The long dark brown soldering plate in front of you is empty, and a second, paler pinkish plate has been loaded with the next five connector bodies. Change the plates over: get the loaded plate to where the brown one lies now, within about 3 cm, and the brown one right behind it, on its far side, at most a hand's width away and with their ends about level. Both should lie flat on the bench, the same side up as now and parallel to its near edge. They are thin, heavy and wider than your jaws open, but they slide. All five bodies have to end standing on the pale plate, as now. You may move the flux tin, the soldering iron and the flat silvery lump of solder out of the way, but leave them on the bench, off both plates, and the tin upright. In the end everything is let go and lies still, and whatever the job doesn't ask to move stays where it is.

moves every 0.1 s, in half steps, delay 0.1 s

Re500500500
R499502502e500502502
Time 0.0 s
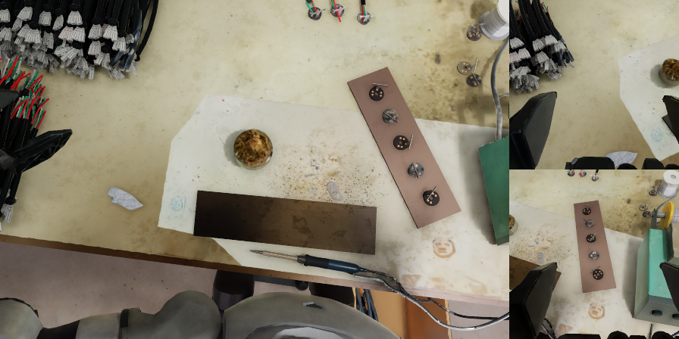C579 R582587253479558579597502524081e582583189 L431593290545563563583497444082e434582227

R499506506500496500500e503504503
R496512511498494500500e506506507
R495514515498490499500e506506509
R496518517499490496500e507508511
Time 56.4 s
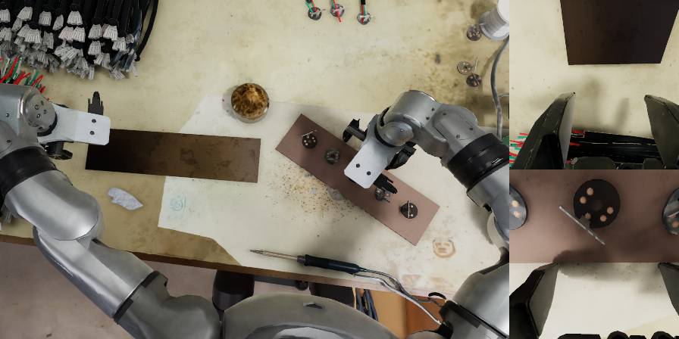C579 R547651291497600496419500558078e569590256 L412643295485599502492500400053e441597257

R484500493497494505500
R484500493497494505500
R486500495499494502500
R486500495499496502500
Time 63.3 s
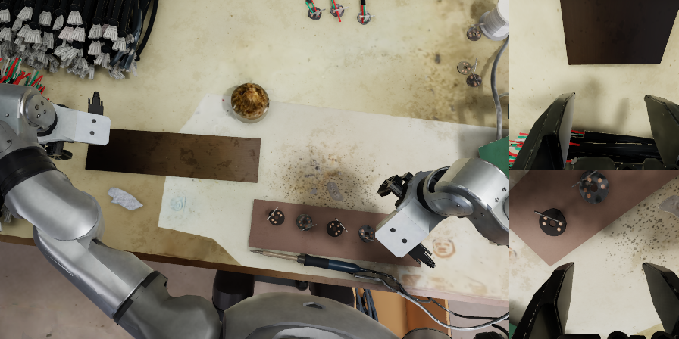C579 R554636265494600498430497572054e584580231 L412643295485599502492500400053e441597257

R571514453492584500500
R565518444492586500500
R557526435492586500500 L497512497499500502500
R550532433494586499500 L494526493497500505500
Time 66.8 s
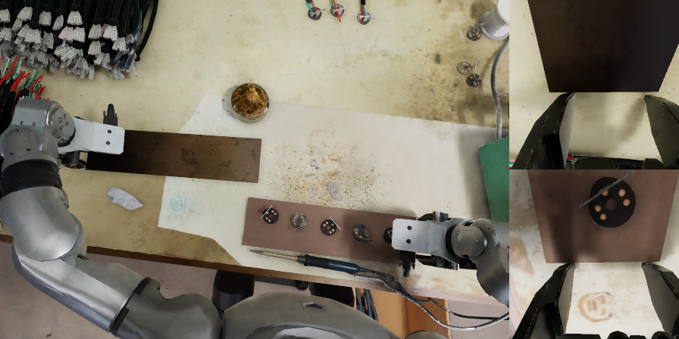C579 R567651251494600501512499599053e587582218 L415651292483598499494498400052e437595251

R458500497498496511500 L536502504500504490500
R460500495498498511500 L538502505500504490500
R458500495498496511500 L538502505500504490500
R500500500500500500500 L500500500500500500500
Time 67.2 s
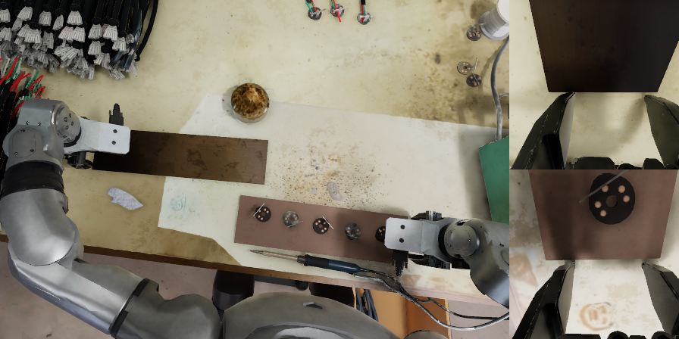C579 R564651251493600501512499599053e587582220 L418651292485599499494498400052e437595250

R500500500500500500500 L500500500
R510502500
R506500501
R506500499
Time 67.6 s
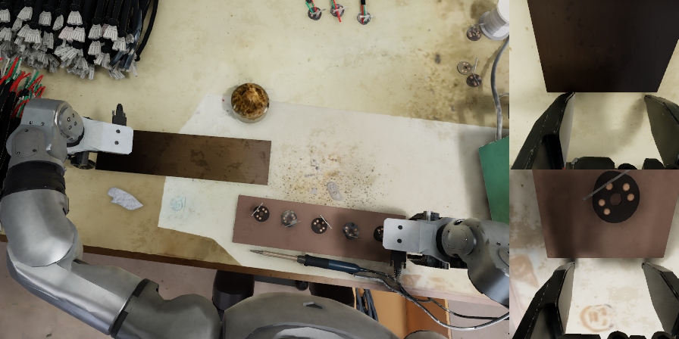C579 R564651251493600501511500599053e587582221 L419651292486599498494497400052e436594250

R504500499
hold
hold
R500500498 L507500504501500496500
R497500497499500496500 L512500506503502493500
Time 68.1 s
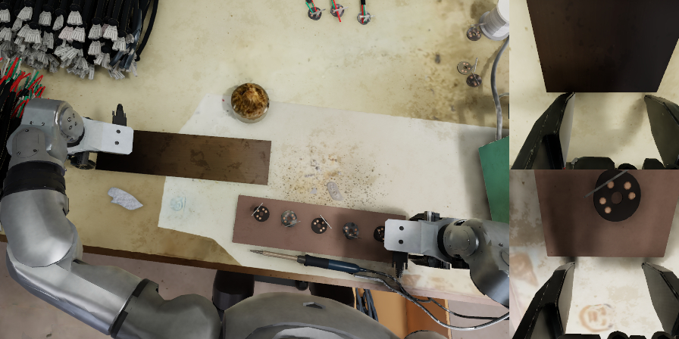C579 R564651251492600501510500599053e587582220 L419651292485599498494498400052e436594250

R493500497 L516502507502502491500
R489498498 L520502508502502489500
R485498499 L526502506502504489500
R482498500499500504500 L532502505500504490500
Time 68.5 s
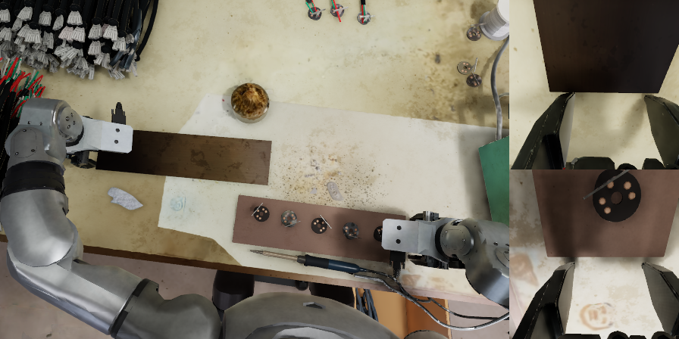C579 R564651251495600501511500599053e587582221 L420651293488599499494499400052e436595250

R476498502499498506500 L535502502500504490500
R474498502499496506500 L535502502500504490500
R474498502 L535502502500502492500
R469498501501496506500 L535502502500502492500
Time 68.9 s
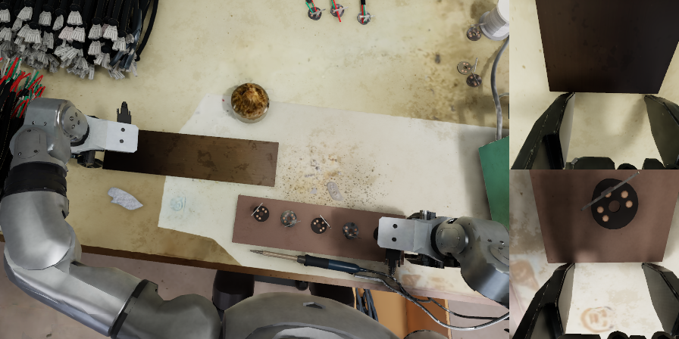C579 R563651251496600500513500599053e587582224 L423651293491600500494499400052e436594249

R467498499500496508500 L537502502500504492500
R467498499500496508500 L540502503500504490500
R467498499500496508500 L540502503500504490500
R467498499500496508500 L540500503500504490500
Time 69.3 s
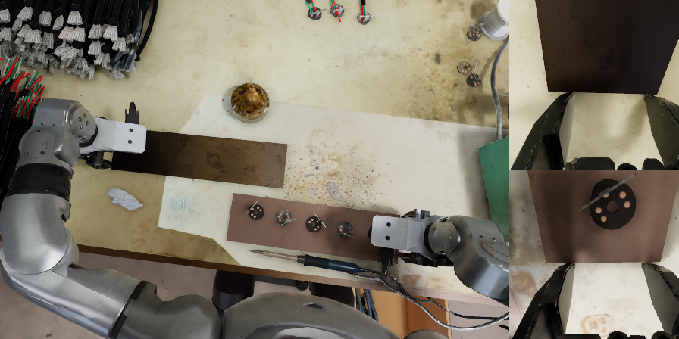C579 R560651252495600501513500599053e586582227 L427651292494600499494499400052e436593248

R467498499500494508500 L539500501500502492500
R467498499500494508500 L539500501500502492500
R465498498500496508500 L539500501500502492500
R465496498500496508500 L540498503500504490500
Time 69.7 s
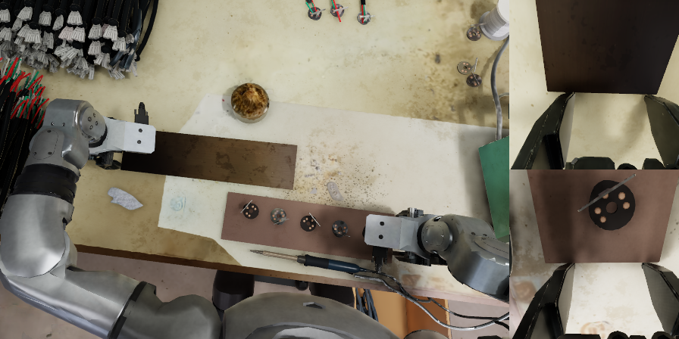C579 R558651252495600501513499599052e586582229 L431651292496600499494499400052e436593248

R465498498498496509500 L542498503500504492500
R467498498498496509500 L542498503500504492500
R467498499498496509500 L542500503500502492500
R467496498500496508500 L539500501501502494500
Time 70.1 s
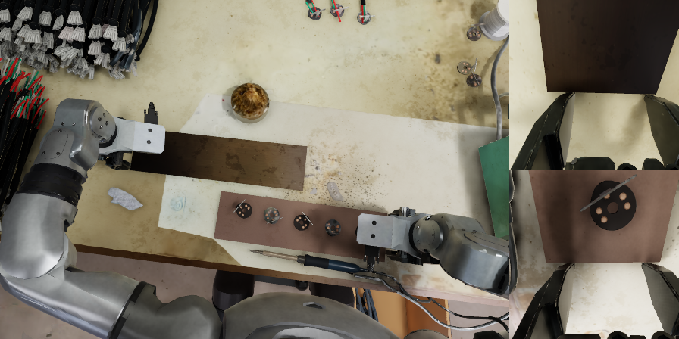C579 R555651253494600501512499599052e584582233 L437651292499600498493498400052e436592247

R467496498500496508500 L541500501501502494500
R467496498500496508500 L542498503503504493500
R467496499500496508500 L541498501501504494500
R465496500498498509500 L541498501501504494500
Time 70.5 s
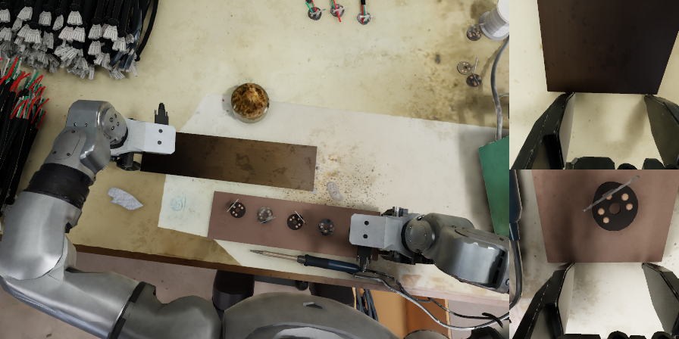C579 R551651253493600502512499599052e583582236 L441651291500600498493498400052e436592247

R473490500498498509500 L541498501501504494500
R483482498499498506500 L544500502500504492500
R500456498502498508500 L546498502500504492500
R514434499502500508500 L544498502501504494500
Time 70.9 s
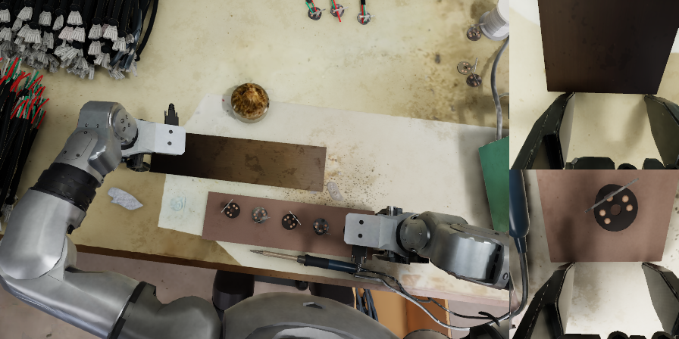C579 R549650252490600501512500599052e583581235 L446651291501600498493499400052e436592248

R528426504506502517500 L541498501501504494500
R528434504506502525500 L537498502501504494500
R528444504506500525500 L533498501501504494500
R515464505504494516500 L527498502501504496500
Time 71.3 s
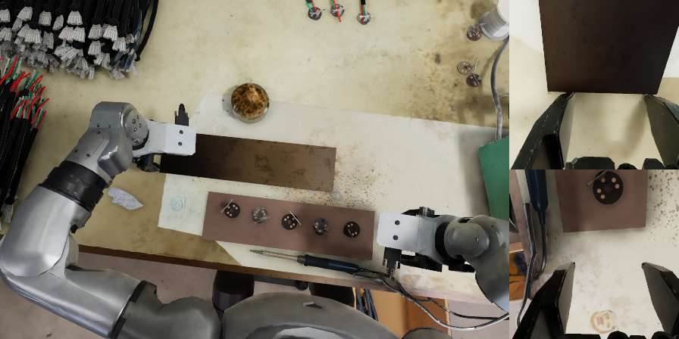C579 R554638252479598503518501598052e586580219 L450651291503600498493499400052e436592249

R512470506505496511500 L525498502501504496500
R511470504505498511500 L525498502501504494500
R514470505505502513500 L523498503501504494500
R510472506505500511500 L523498503501504496500
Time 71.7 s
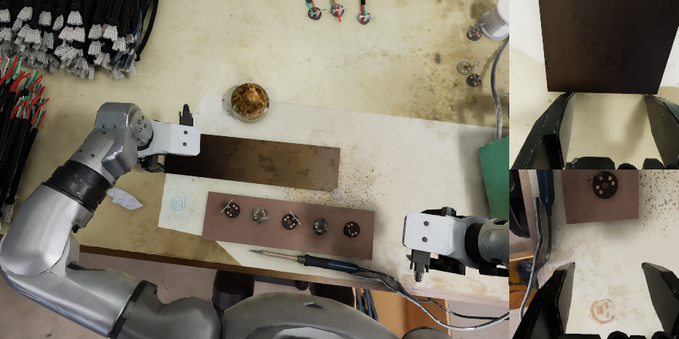C579 R557633252471595504518501598052e586581210 L452651291503600498494499400052e436592249

R508476506506498509500 L521498503
R508478506506498507500 L521498503501504496500
R508480506506500507500 L519498502501504496500
R506480507504500507500 L521498501501504496500
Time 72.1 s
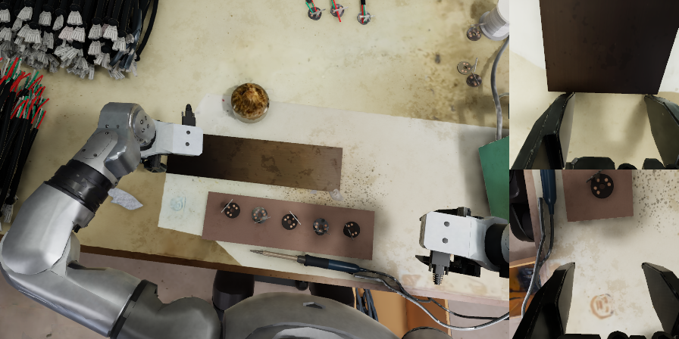C579 R559631252466594506519501598052e586582207 L453651291503600499494499400052e437592249

R505480505504500507500 L521498503501504496500
R503484505505498505500 L519498502501504496500
R501488506 L517498502501504494500
R499492506 L517496502501504494500
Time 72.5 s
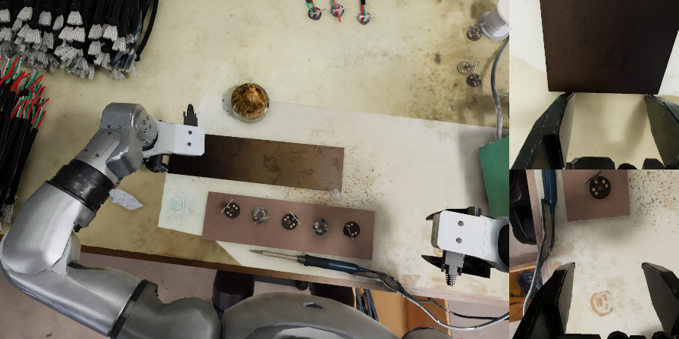C579 R560628252462592507520501598052e585582205 L454651291503600499494499400052e437592249

R499492504 L515498503499504496500
R499494504 L513498503
R497494505 L511498502
R499494504 L506498501
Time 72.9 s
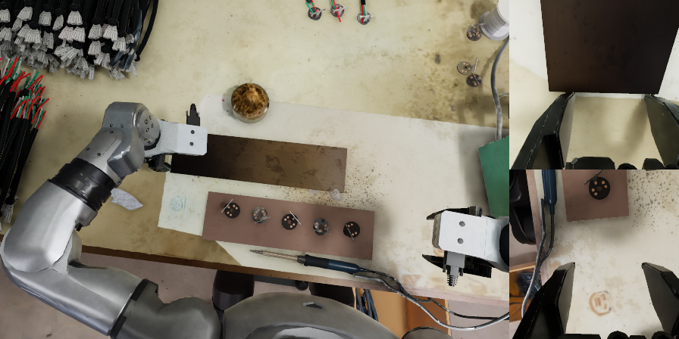C579 R560628252462592507520500598052e585582205 L455651291505600499493499400052e437592250

R499496502 L504498501
hold
hold
hold
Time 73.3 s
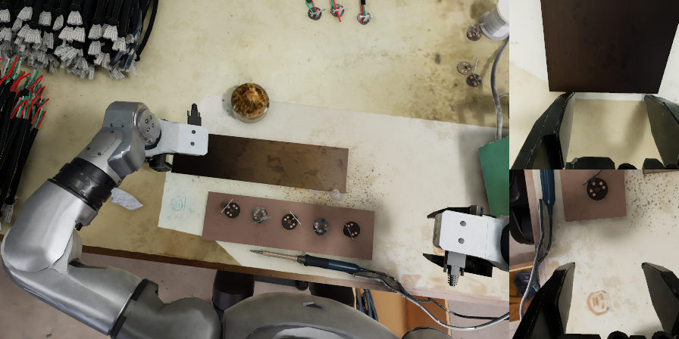C579 R560628252462592508519499598052e585582205 L456651291505600499492499400052e437592250

hold
L506500499
L514500499
L518500498501500498500
L522500497
L523500495
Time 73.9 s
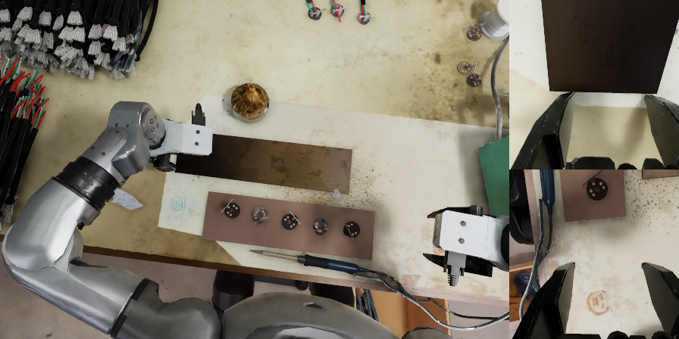C579 R560628253462592508519499598052e585582205 L458651291506600499492499400052e437592251

L526500496
L526502496
L526502496500500498500
L523502495
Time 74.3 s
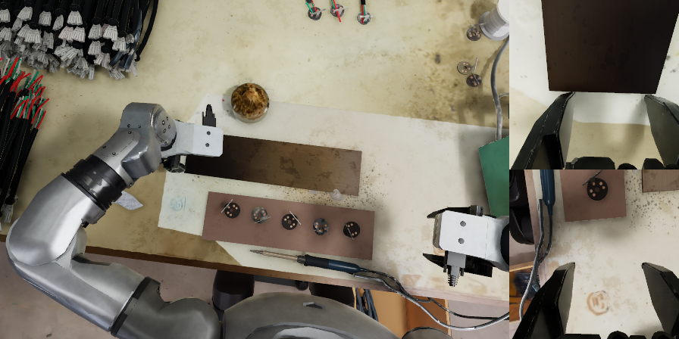C579 R560628252462592508519499598052e585582205 L462650291507600499491500400052e438592252

L523500495
L526500496
L526500496500500498500
L526502496
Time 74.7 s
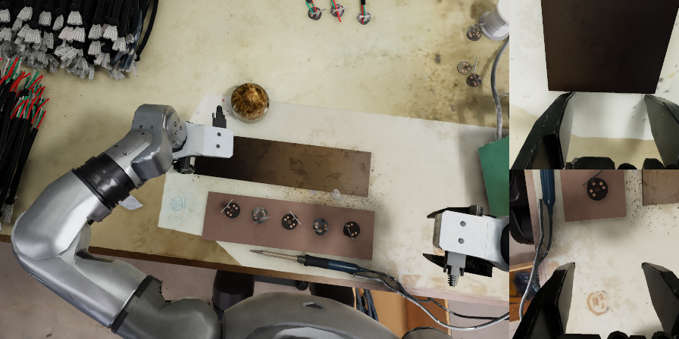C579 R560628252462592508519499598052e585582205 L466650290507600499491500400052e439592253

L524502496
L524500496
L522500497
L508492498
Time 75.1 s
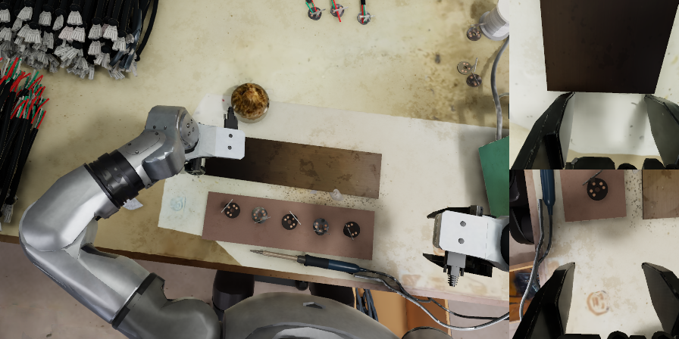C579 R560628252462592508519499598052e585582205 L472650289509600499491499400052e441592255

L496484499
L478458503499498496500
L464436504501496494500
L453420509500492482500
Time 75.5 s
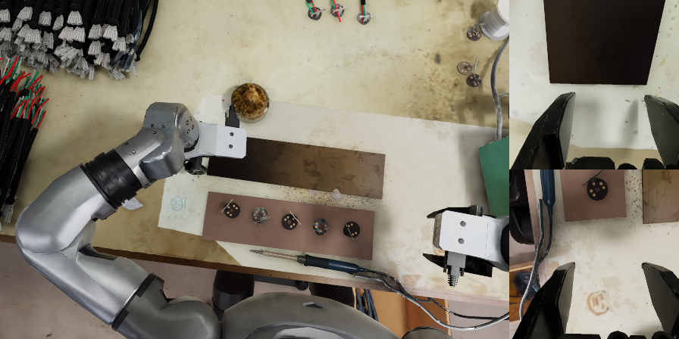C579 R560628252462592508519499598052e585582205 L472647289510599498490499401052e441591255

L444418507497490470500
L441416510497488462500
L443412509499490461500
L463442507500494475500
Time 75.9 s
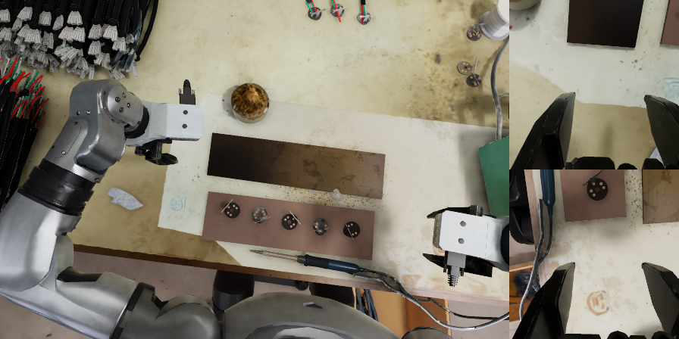C579 R560628252462592508519499598052e585582205 L462631290529596498496499400052e436588247

L481474505501496487500
L494496499
L494500499
L494502499
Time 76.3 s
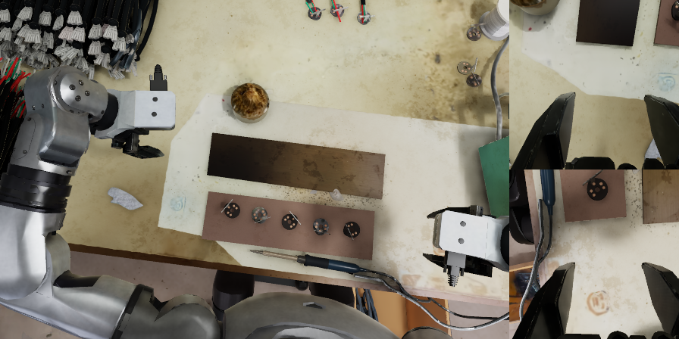C579 R560628252462592508519499598052e585582205 L459625291537593499497500400052e436587246

L494502499
L496502499
L496502499
hold
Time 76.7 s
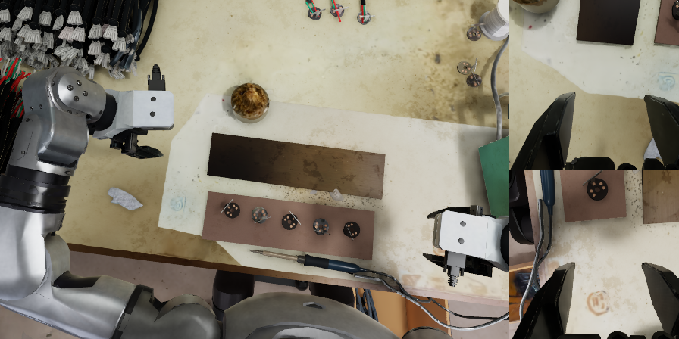C579 R560628252462592508519499598052e585582205 L459625291537593499497500400052e436587245

hold
hold
hold
hold
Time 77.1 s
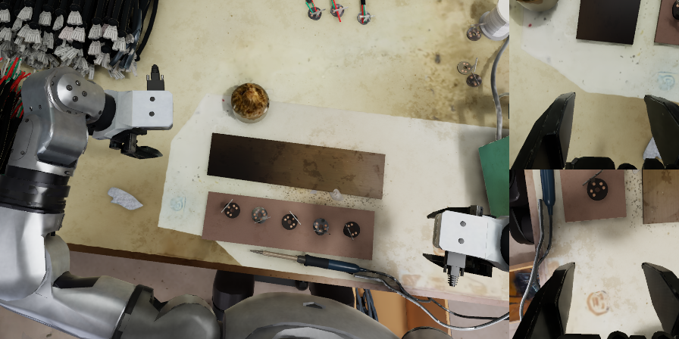C579 R560628252462592508519499598052e585582205 L459625291537593499498499400052e436587245

hold
hold
hold
hold
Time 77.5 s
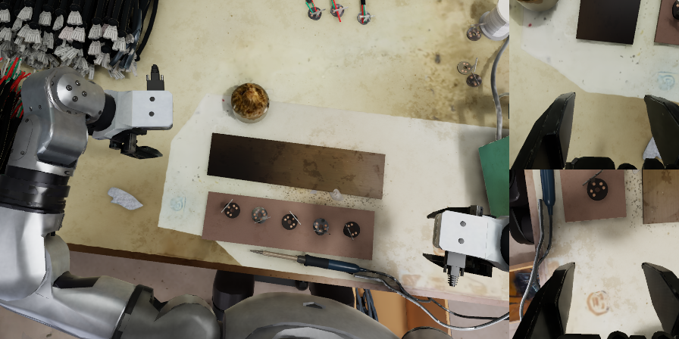C579 R560628252462592508519499598052e585582205 L458625291537593499498499400052e436587245

hold
hold
hold
hold
